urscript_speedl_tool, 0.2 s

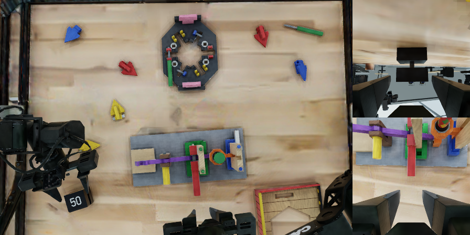R 35 749 -173, -14 94 31, 99 11 11, 33. L -283 815 -143, 27 50 -82, 95 -1 30, 68. Camera 870, -3 100 5, 100 3 0

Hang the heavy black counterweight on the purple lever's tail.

speedl(in_tool([0.000, 0.000, 0.000, 0.00, 0.00, 0.00]), a=5) # right
rq_move(148) # right
speedl(in_tool([0.000, 0.004, 0.024, 0.00, 0.00, 0.00]), a=5) # left
rq_move(37) # left
